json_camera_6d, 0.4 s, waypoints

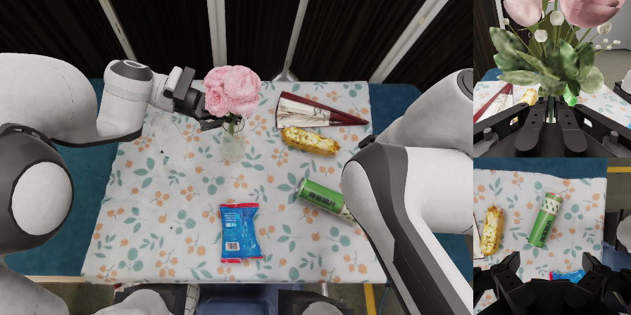R 267 55 571, 2 38 92, -6 92 -38, 85. L -7 -106 711, 94 32 13, -26 90 -36, 6. Camera 854, 1 -37 -93
{"right": {"position": [0.267, 0.055, 0.571], "rotation": [0.998, 0.045, -0.036, -0.055, 0.923, -0.380], "gripper": 0.085}, "left": {"position": [-0.007, -0.106, 0.711], "rotation": [0.235, -0.305, -0.923, -0.257, 0.896, -0.362], "gripper": 0.006}}

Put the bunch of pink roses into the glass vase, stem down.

{"right": {"position": [0.267, 0.055, 0.571], "rotation": [0.998, 0.045, -0.036, -0.055, 0.923, -0.381], "gripper": 0.085}, "left": {"position": [-0.008, -0.103, 0.716], "rotation": [0.250, -0.301, -0.920, -0.274, 0.890, -0.366], "gripper": 0.030}}
